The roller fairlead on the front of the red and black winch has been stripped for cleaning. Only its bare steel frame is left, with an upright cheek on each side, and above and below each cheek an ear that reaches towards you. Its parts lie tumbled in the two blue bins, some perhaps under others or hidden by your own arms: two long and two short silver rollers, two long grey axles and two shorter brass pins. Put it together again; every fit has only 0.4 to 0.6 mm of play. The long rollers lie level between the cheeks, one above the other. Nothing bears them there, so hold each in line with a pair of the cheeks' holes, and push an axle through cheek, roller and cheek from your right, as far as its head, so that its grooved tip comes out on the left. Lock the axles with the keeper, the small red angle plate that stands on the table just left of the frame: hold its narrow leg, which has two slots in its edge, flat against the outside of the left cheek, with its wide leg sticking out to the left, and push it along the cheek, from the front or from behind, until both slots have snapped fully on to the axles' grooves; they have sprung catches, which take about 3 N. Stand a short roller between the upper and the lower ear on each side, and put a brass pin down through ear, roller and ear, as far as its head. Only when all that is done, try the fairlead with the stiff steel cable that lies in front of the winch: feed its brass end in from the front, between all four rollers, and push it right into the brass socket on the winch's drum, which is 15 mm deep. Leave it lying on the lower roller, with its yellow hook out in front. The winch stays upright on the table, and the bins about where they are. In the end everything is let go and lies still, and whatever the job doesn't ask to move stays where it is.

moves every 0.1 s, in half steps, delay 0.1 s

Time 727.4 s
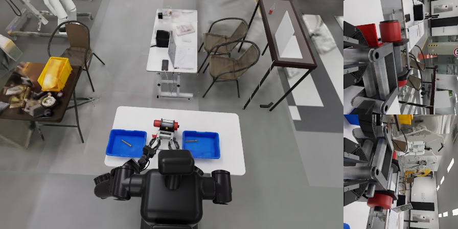C561 R505861392463509592593500537033e573802294 L477862397542528586590500457032e407793292

hold
hold
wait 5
R505500486500500500505 L495496488500500500506
R509498474500500500505 L489492475500500500506
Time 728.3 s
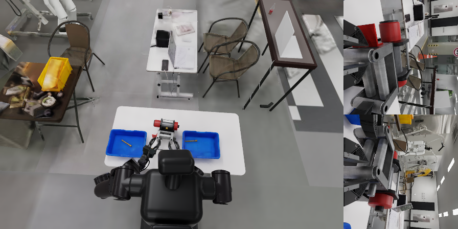C561 R505861391463509592593500537034e574802293 L477862396542528586590499457034e406792291

R516498459500500500509 L482490461500500500510
R518496451500498500507 L478488453500500500507
R530502453488500507505 L466492452497502514505
R542506464475502515500 L456496456495506528500
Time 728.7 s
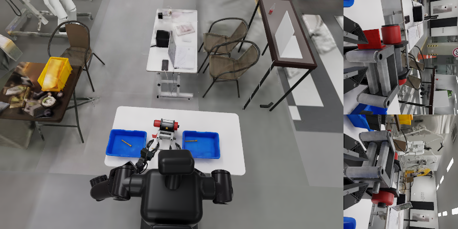C561 R509860384463510593593502537042e580801289 L473860390541529586590501457042e401788289

R549510488461506526500 L449502480492510544500
R551512512450508534500 L448512498489514556500
R551506526450512534500 L447506512489520558500
R553502531450516532500 L447504514489522558500
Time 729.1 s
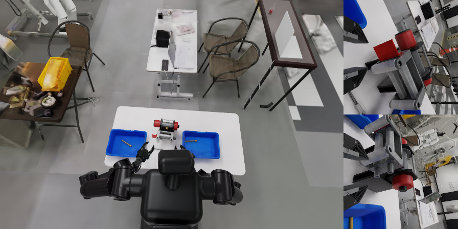C561 R520865383465532588592531525043e594797285 L462863386534549580581528448043e389777291

R551500532450520532500 L447506514487526555496
R552498537452522532500 L451506514485528553500
R554500539455526528494e528480509 L445506517485530553494e492480532
R556500539455530526494e517486513 L449506516484532551500e498486534
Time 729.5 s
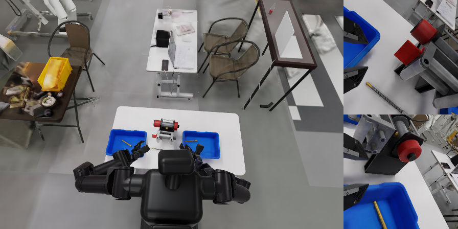C561 R531869388469557576583555493043e604791287 L450867387524570567552549430041e384769299

R554502537455536524492 L445508515480532549494
R556504539455536520495 L447508518478536547500
R552500542457538520495 L445510517478538543495
R556500545457542516500 L443514515476538541500
